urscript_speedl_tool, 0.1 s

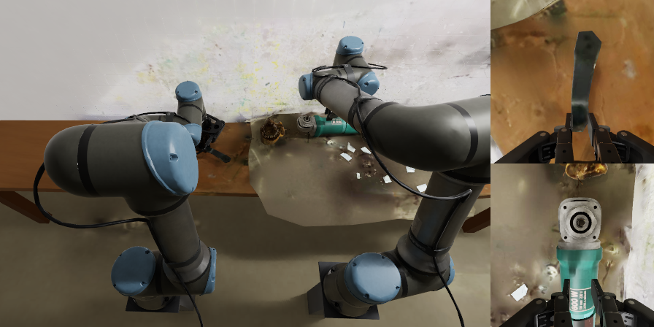R 317 844 744, 1 100 1, -4 -1 100, 30. L -169 904 634, 5 100 2, -44 4 -90, 23. Camera 953, -1 85 53, 100 1 0

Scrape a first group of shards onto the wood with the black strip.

speedl(in_tool([0.000, 0.000, 0.000, 0.00, 0.00, 0.00]), a=5) # right
rq_move(168) # right
speedl(in_tool([0.086, -0.032, -0.014, 0.13, 0.15, -0.59]), a=5) # left
rq_move(255) # left
